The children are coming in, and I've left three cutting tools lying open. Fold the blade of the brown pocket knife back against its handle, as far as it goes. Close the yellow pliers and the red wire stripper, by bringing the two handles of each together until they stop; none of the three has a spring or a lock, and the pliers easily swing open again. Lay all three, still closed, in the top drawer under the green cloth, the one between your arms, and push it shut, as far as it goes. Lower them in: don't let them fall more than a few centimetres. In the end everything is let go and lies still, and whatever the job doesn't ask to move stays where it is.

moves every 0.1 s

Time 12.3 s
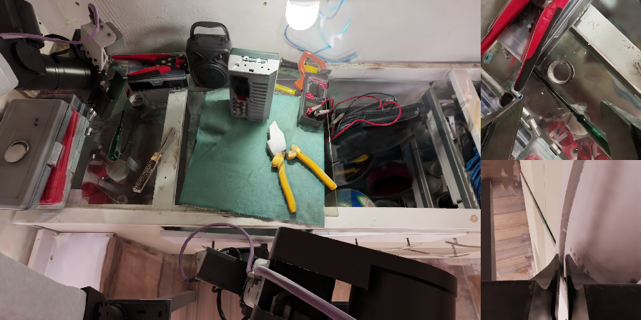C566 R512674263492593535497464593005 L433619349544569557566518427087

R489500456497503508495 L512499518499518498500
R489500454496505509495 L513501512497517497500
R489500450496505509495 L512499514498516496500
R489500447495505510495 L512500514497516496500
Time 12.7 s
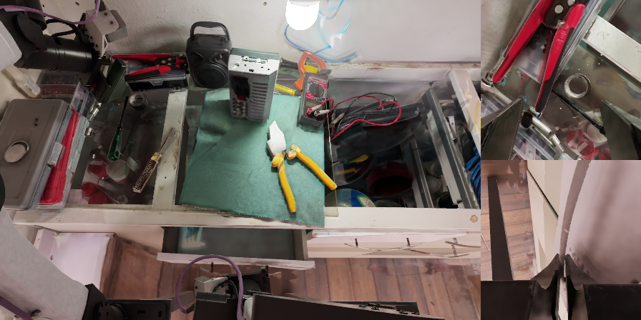C566 R512674251492593537495463593005 L434618358550569552556520419087

R489500447495505510495 L513502511496515496500
R489500448495505509495 L513502509496514496500
R488499447494506508495 L513503507495512495500
R488499446494506507495 L513503507495511495500
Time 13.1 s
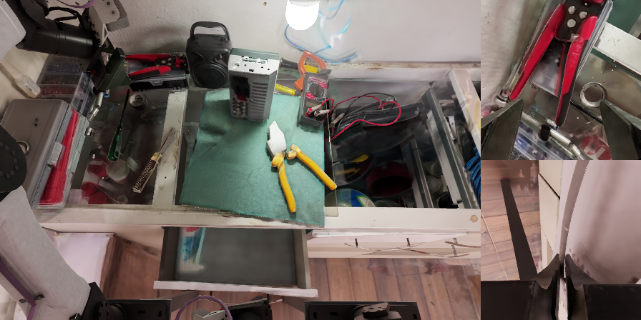C566 R511674236489593536495463593005 L434617365555569547547521415087

R488499448495506507495 L512503507495510495500
R488499449496506507495 L514505506495508495500
R488499448497506507495 L515507504494507495500
R488499449497506506495 L516508503493506494500
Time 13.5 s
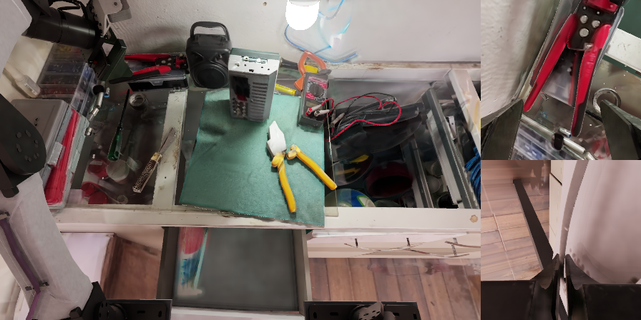C566 R511674222489593535495464593005 L435617371557569545543521412087

R488499448497506506495 L516510501493505494500
R488499449497506507495 L516511497493505494500
R487499454497506507495 L516511493493504494500
R487499458497506507495 L514508493494504494500
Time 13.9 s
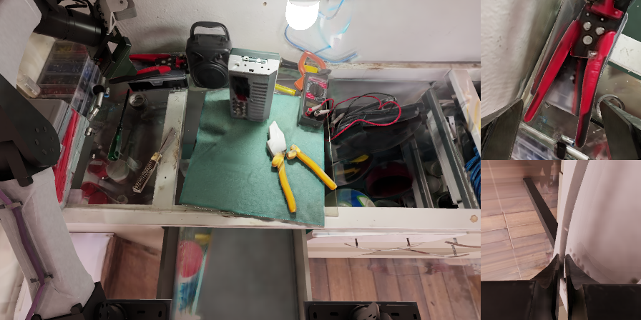C566 R511674208490593535495464593005 L437620373558570542542518411087

R487499460497506507495 L512506492495503495500
R487499468497506507495 L510504493496503495500
R487499474498506507495 L510504493496503495500
R487499484498505508523 L510504493496503495500
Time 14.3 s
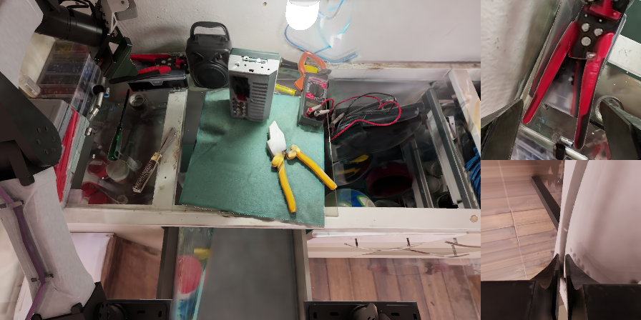C566 R511674199490594534497466594007 L437620373559570541542518411087

R487499490499505508523 L510504493496503495500
R489499495499503507519 L509504494497502496500
R498498506503500502500 L506503496498502497500
R499498506503499501500 L504502497
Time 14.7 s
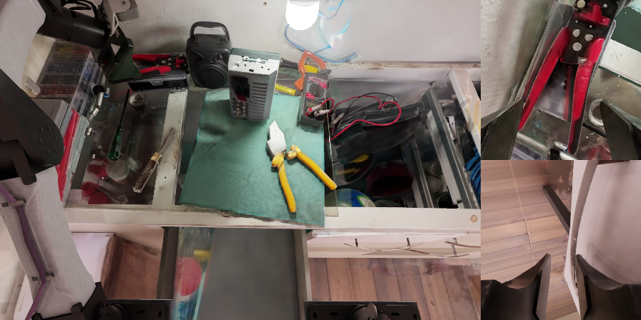C566 R508675196486594531504470595028 L439620372562569538540514410087

R499498506503498501500 L501502498
R499498506503498501500
R500493504503498501500
R501489503503498501500
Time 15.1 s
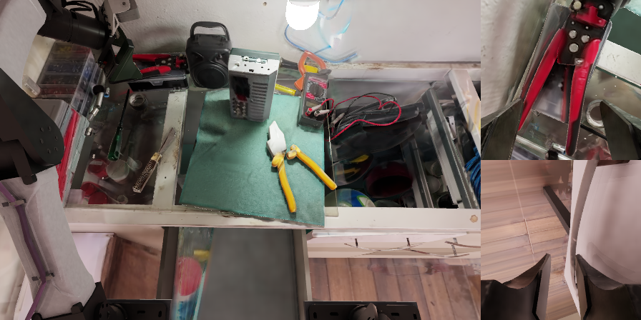C566 R508675196486594531504470595028 L440621371563568537540513409087

R504477498503498500500
R506468495503498500500
R507462493503498500500
R506465494
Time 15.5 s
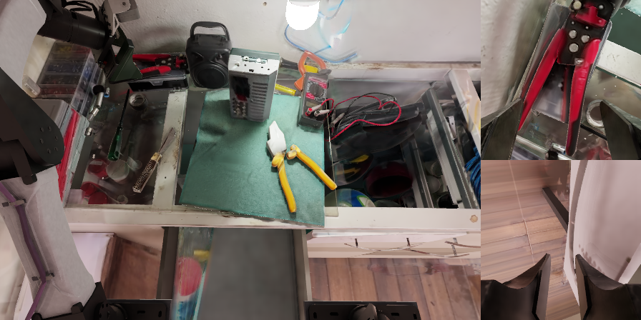C566 R508669194483593532504469595028 L440621371563568537540513409087

R507470495
R509474498502499497500
R512477503503499496500
R513479505504499495500
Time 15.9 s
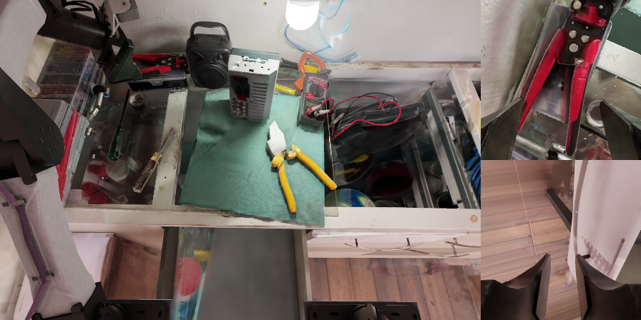C566 R507664191482593530506470595028 L440621371563568537540513409087

R513480504504499495500
R512480503503498496500
R512480503503498496500
R512480504503498496500
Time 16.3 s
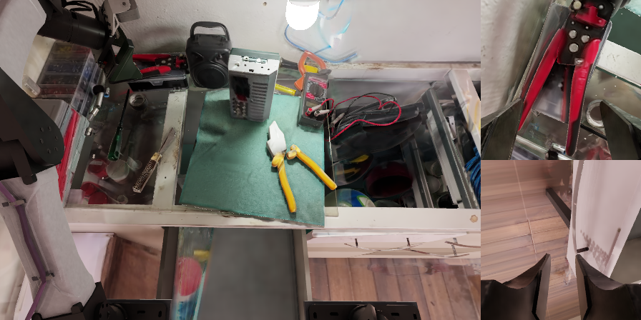C566 R508661190482593531506470595028 L440621371563568537540513409087

R511483504503498496500
R510486505503498496500
R510488506503498496500
R509488506503499496500
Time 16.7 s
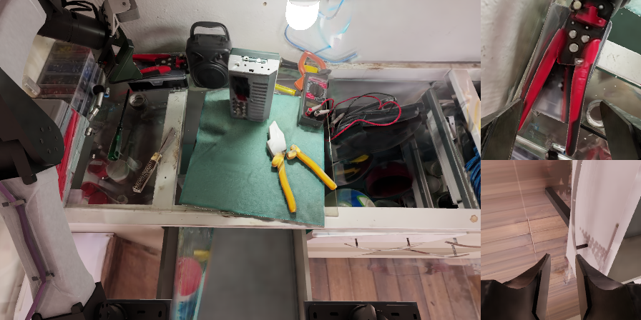C566 R508660189482593531505469595028 L440621371563568537540513409087

R509488506503499496500
R508489505502498496500
R508490505502498496500
R506494505502498497500
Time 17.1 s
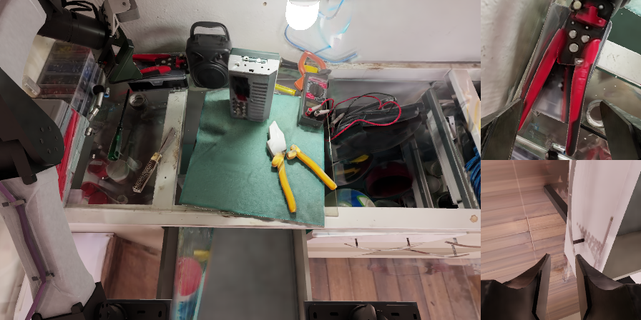C566 R509658190484593532505469595028 L440621371563568537540513409087

R505497504502499497500
R503499503
hold
hold
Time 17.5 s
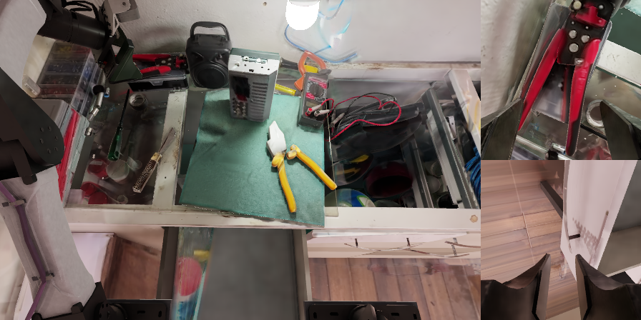C566 R511657191485593533504467594028 L440621371563568537540513409087

hold
hold
R501494506499502501500 L503502501
R502487512498504502500 L505503502498499500500
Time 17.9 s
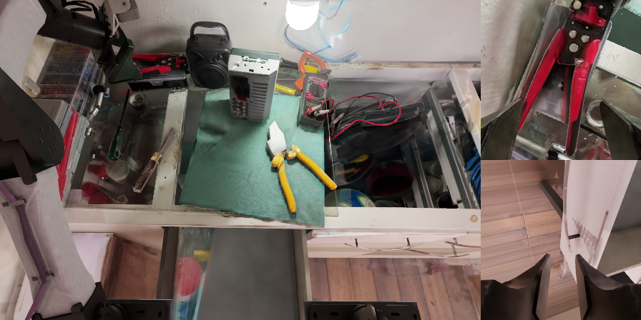C566 R510656190485593532504468595028 L440621371563568537540513409087

R505480524497507504507 L509505504497499499500
R511478538498509504507 L513506506496499499500
R515480548500511503505 L514503508497498499500
R513489536501508501500 L511498504497497499500
